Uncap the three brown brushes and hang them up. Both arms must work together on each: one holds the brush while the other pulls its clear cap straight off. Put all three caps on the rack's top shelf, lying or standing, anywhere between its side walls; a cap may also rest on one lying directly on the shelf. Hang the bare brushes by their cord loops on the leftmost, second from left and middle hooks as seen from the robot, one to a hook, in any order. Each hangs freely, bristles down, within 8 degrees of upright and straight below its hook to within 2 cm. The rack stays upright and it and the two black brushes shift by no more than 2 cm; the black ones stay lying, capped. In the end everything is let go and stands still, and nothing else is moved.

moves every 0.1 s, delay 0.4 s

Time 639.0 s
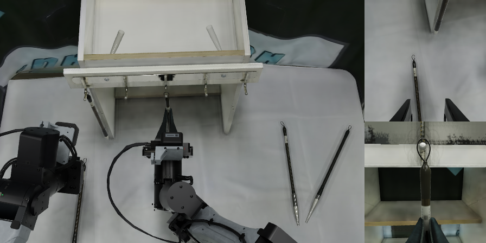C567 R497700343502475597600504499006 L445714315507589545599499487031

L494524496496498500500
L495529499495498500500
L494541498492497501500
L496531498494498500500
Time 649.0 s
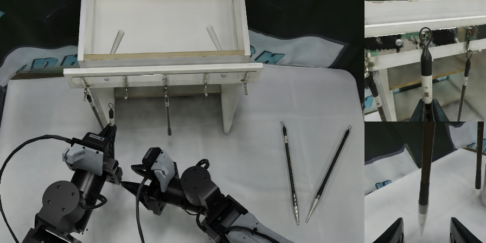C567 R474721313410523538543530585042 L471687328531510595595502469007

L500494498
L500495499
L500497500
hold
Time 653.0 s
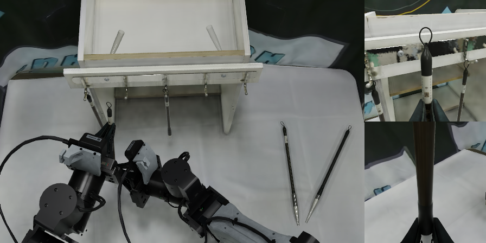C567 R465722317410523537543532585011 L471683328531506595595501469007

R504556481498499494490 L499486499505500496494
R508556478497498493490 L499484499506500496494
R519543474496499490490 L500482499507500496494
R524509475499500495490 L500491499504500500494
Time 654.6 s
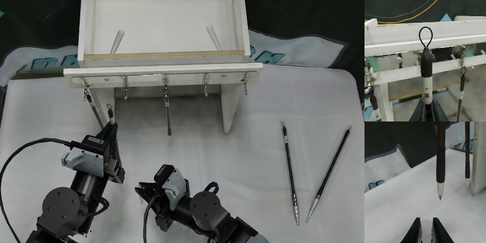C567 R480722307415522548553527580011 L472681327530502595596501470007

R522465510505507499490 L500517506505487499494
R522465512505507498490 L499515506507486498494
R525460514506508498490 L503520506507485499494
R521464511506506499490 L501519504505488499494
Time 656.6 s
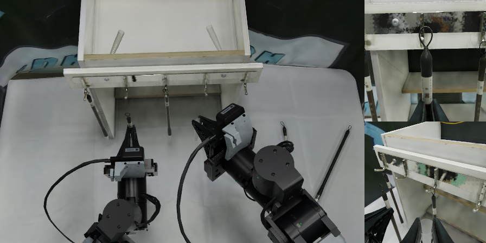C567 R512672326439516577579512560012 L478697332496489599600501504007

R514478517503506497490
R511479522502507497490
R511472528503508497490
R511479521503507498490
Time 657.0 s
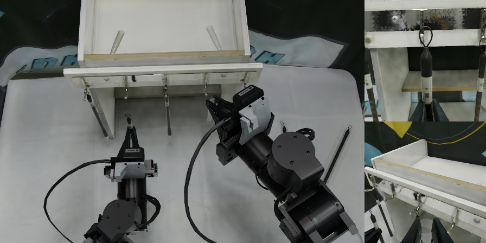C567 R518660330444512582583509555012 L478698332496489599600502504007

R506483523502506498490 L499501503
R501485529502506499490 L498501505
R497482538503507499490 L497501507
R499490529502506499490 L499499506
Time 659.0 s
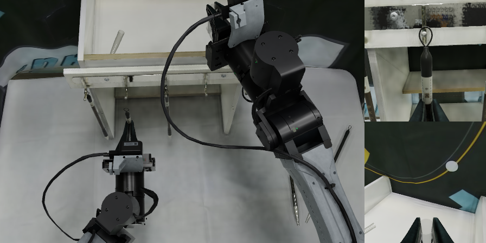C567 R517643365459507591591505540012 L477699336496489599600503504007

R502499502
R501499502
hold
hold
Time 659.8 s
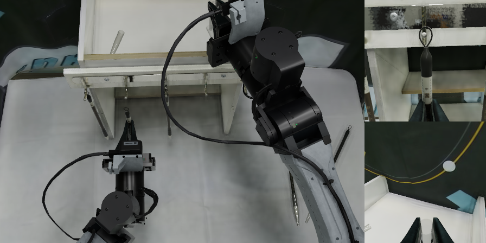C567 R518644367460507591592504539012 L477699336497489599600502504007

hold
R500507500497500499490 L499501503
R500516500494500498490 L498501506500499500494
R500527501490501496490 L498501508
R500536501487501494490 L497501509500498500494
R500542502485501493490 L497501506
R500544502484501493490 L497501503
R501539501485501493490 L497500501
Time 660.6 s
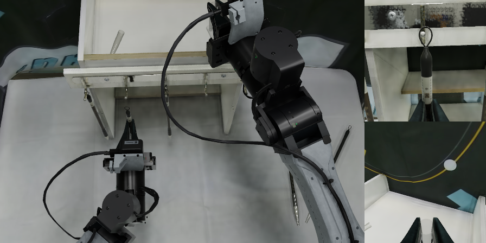C567 R518645367460509591592504540012 L477699337496490599600502504007

R502532499487501494490 L497500501
R503525498490501496490 L497500501
R503521497491501496490 L497500501
R502516498494501497490 L497500501
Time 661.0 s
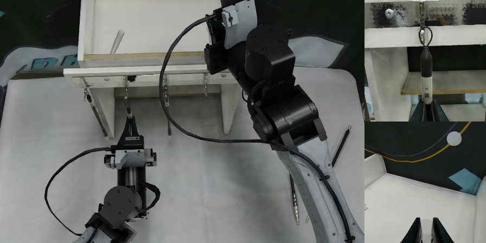C567 R517653367460520590592503540012 L478699338496490599600502505007

R502512499495501498490 L498500500
R501510499496501499490
R501508499497501499490
R501507500498501499516 L499500503
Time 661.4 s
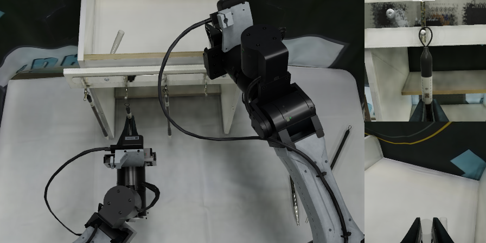C567 R518661367462530587592503539012 L477699338495490599600502505007

R501506500498501500516 L499500505
R506501490498501500513 L499499508500499500494
R511495480 L501498508
R517482468500500500507 L502498507500499500494
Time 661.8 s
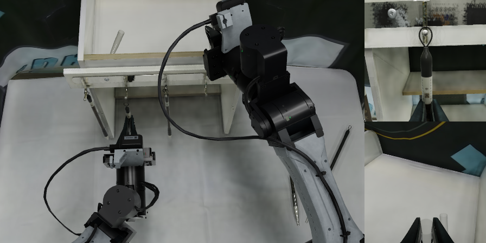C567 R518662367462532587592503539012 L477699339495490599600502505007

R520473461501500500507 L501501506
R519469462 L500502505
R517471467503500501500 L499502504
R514478473502500501508 L500501503
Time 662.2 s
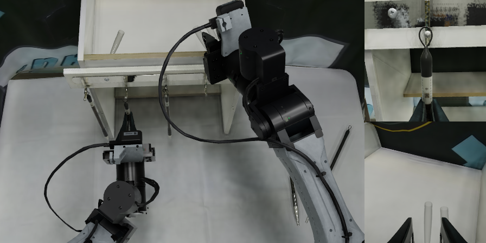C567 R519665365462536586592503539028 L476699341494489599600502507007

R512486478501500500508 L501501502
R510489481 L501502501
R510490482 L501502501
R509488483 L501502501
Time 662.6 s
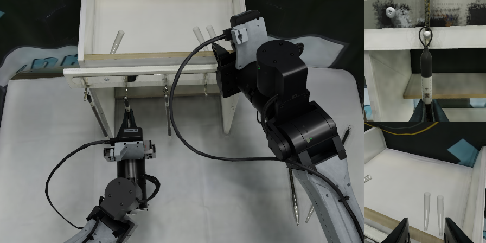C567 R523657356462534586592504539034 L476699342493489599600502507007

R509486483 L501502501
R509485483 L501501501
R509486483
R508488485
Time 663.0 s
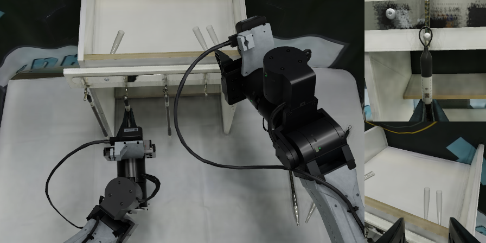C567 R524657352462535586592504539040 L476699342493489599600502508007

R507489487
R506490490
R505492491
R505491491
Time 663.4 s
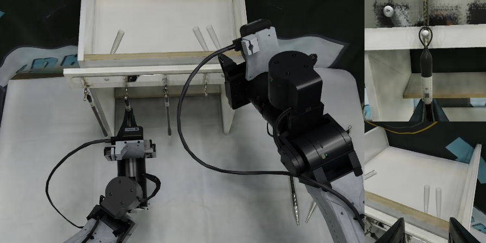C567 R526655350462535586592504539040 L477699343493490599600502507007

R505491492
R504491492
R503493495
R501497498
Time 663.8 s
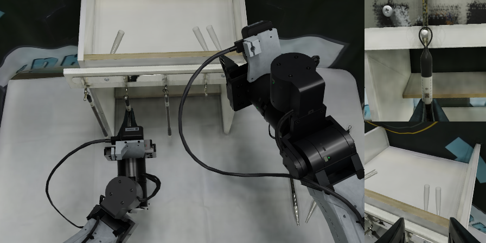C567 R526655349462535586592504539040 L477699343493490599600503507007

hold
R499503502
R499503502
R499503502
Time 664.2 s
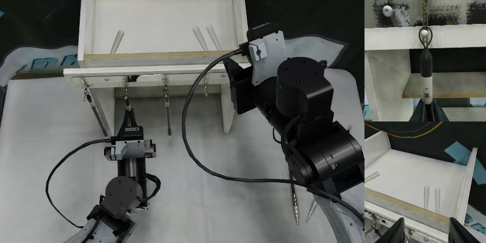C567 R527652346462533586592503539040 L477699343493490599600503507007

R499502501
R499502501
R499503501
R499502502
R499502501
hold
R499502501
R499501501
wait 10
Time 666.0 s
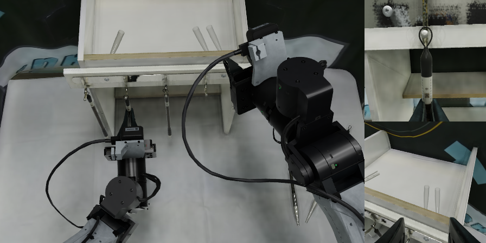C567 R527652346462534586592503539040 L477699343493490599600503507007

L500502502
L499504505500499500494
L499506507
L499507508499498501494
L499504505
L499500502
L499500500500499500508
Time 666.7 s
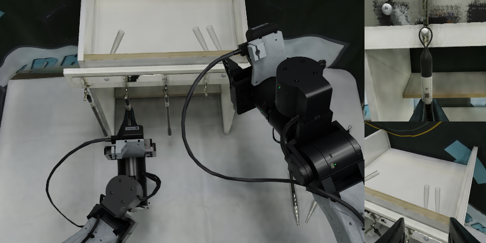C567 R527653347462534586592503539040 L477699343493490599600503508007

hold
hold
hold
hold
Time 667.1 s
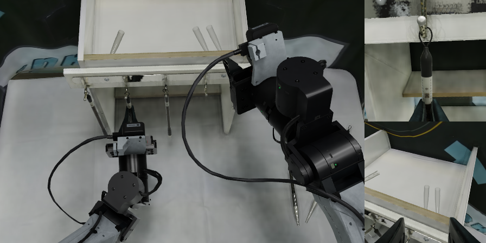C567 R527652346462534586592503539040 L477701345492491599600503508007

L499500500500500500521
L499500500500500500521
L500500500500500500512
hold
hold
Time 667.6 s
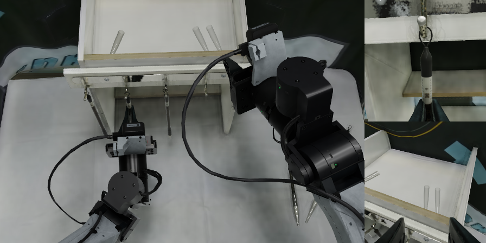C567 R527652346462534586592503539040 L477701345492491599600503508008

hold
L501500491
L501500483
L501500475
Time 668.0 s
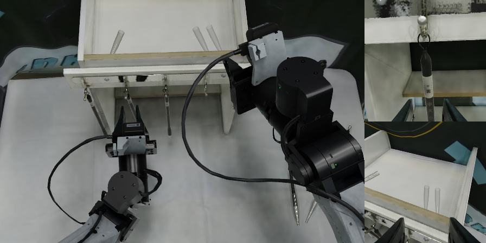C567 R527652346462534586592503539040 L477701345492491599600503508028

L501498471
L502492472
L500491479
L499494482
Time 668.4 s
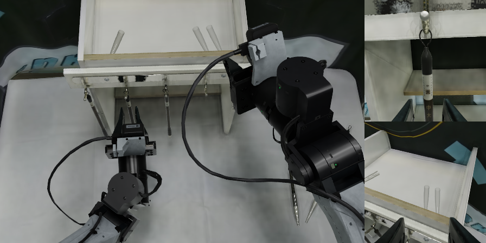C567 R527652346462534586592503539040 L476703344491492599600504509028

L499496483
L499497483
L500496483
L499496484
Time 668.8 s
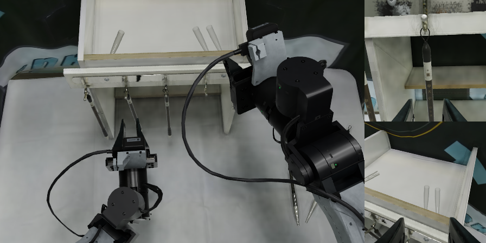C567 R527652346462534586592503539040 L477702338492492599600503509028

L500496484
L500496485
L500496488
L499497491
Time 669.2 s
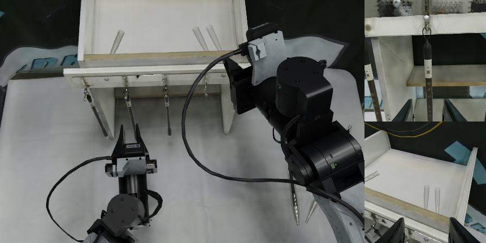C567 R527652346462534586592503539040 L477702334491492599600503509028

L499497493
L499498493
L500497494
L500498496
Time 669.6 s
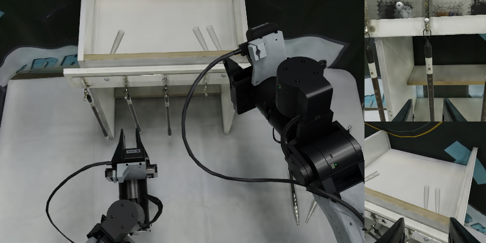C567 R527652346462534586592503539040 L477702332491491599600503509028

hold
hold
hold
hold
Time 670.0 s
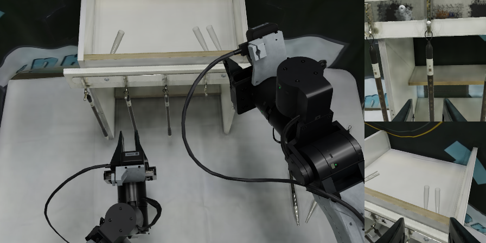C567 R527652346462534586592503539040 L476701331491491599600503509028

hold
hold
hold
hold
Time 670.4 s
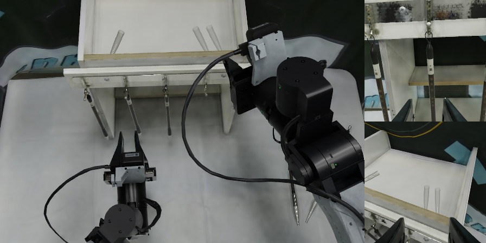C567 R527652346462534586592503539040 L476701330491491599600503509028

hold
hold
hold
hold
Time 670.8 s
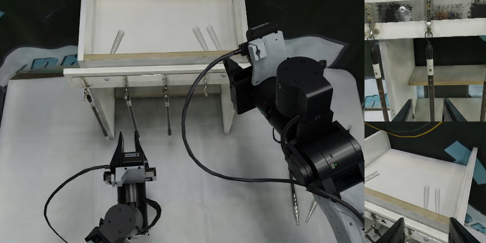C567 R527652346462534586592503539040 L476701330491491599600503509028

hold
hold
hold
hold
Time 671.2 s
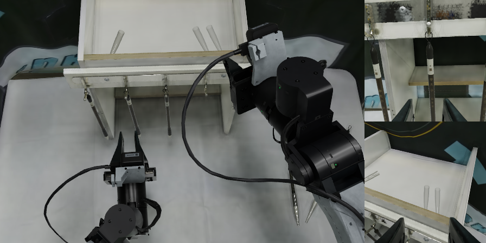C567 R527652346462534586592503539040 L476701330491491599600503509028

hold
hold
hold
hold
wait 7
done
